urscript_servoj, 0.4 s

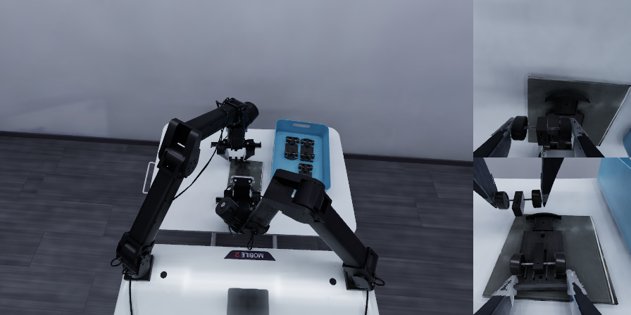R joints 66 136 55 36 59 40, 301 23 16, 92 -1 -40, -1 -100 0, 49. L joints -32 143 120 -68 1 -32, 397 49 53, -7 -1 -100, 1 -100 1, 51. Camera -169 36 938, 54 1 -84, 4 -100 1
servoj([1.1604, 2.3656, 0.9617, 0.6229, 1.0256, 0.6990]) # right
rq_move(113) # right
servoj([-0.5658, 2.4988, 2.0923, -1.1842, 0.0104, -0.5666]) # left
rq_move(108) # left

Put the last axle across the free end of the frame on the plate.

rq_move(142) # right
servoj([-0.6016, 2.5733, 2.1929, -1.2332, 0.0242, -0.5936]) # left
rq_move(140) # left
